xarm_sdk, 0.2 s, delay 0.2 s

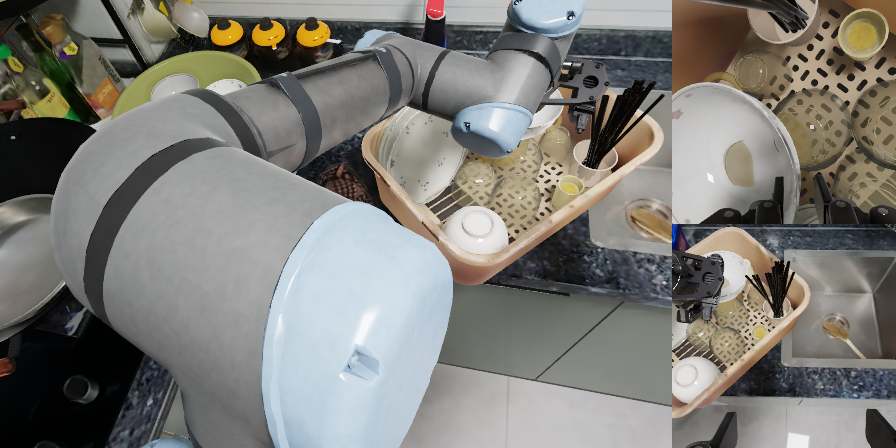R 369 -307 428, 50 2 -87, 3 -100 0, 88. L 628 -112 157, 32 -7 -94, -94 11 -33, 24. Camera 52 -4 761, 49 21 -85, 21 -97 -12
right.set_servo_cartesian([369.2, -307.2, 427.9, -180.0, -29.8, 1.8])
right.set_gripper_position(850)
left.set_servo_cartesian([628.3, -112.2, 157.1, -160.9, -1.5, -97.2])
left.set_gripper_position(235)

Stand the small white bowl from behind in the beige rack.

left.set_servo_cartesian([637.0, -79.9, 215.4, -160.9, -1.4, -94.5])
left.set_gripper_position(228)
